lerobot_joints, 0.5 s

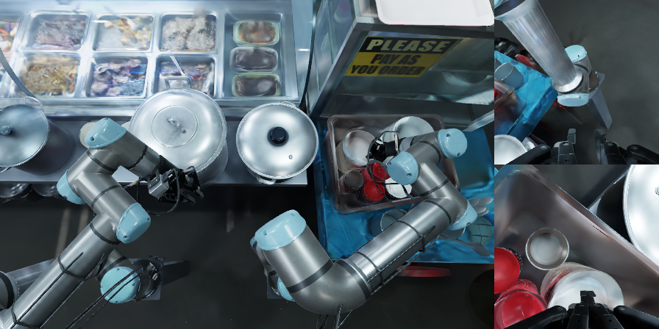R joints 32 -89 94 -90 -72 -11, 435 -587 313, 22 23 -95, 70 64 32, 1. L joints 47 -109 100 -91 -128 -75, 261 13 457, -32 -55 -77, -54 78 -32, 26. Camera 112 -132 1242, 30 -1 -95, -1 -100 0
{"right_j1.pos": 31.9, "right_j2.pos": -89.0, "right_j3.pos": 94.1, "right_j4.pos": -90.1, "right_j5.pos": -71.8, "right_j6.pos": -11.3, "right_grip.pos": 1, "left_j1.pos": 47.1, "left_j2.pos": -108.7, "left_j3.pos": 99.8, "left_j4.pos": -91.1, "left_j5.pos": -128.4, "left_j6.pos": -75.4, "left_grip.pos": 29}

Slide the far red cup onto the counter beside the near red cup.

{"right_j1.pos": 25.9, "right_j2.pos": -91.7, "right_j3.pos": 100.2, "right_j4.pos": -94.8, "right_j5.pos": -67.0, "right_j6.pos": 18.7, "right_grip.pos": 0, "left_j1.pos": 47.1, "left_j2.pos": -108.7, "left_j3.pos": 99.8, "left_j4.pos": -91.1, "left_j5.pos": -128.4, "left_j6.pos": -75.4, "left_grip.pos": 29}
